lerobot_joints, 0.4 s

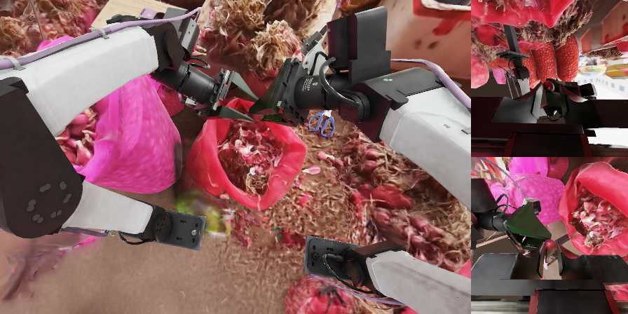R joints 24 85 56 -20 -36 47, 272 24 468, 25 76 -60, -2 -62 -79, 26. L joints -7 96 65 -55 50 -82, 274 44 464, -5 -77 -64, 97 -20 16, 39. Camera 59 4 871, 26 13 -96, 17 -98 -8
{"right_j1.pos": 24.3, "right_j2.pos": 84.6, "right_j3.pos": 56.0, "right_j4.pos": -19.7, "right_j5.pos": -36.2, "right_j6.pos": 46.5, "right_grip.pos": 30, "left_j1.pos": -6.8, "left_j2.pos": 96.4, "left_j3.pos": 65.0, "left_j4.pos": -55.4, "left_j5.pos": 50.2, "left_j6.pos": -82.1, "left_grip.pos": 45}

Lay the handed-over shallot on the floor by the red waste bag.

{"right_j1.pos": 18.8, "right_j2.pos": 81.3, "right_j3.pos": 58.1, "right_j4.pos": -28.3, "right_j5.pos": -38.8, "right_j6.pos": 41.0, "right_grip.pos": 0, "left_j1.pos": -5.4, "left_j2.pos": 91.9, "left_j3.pos": 69.8, "left_j4.pos": -63.0, "left_j5.pos": 42.7, "left_j6.pos": -81.6, "left_grip.pos": 44}
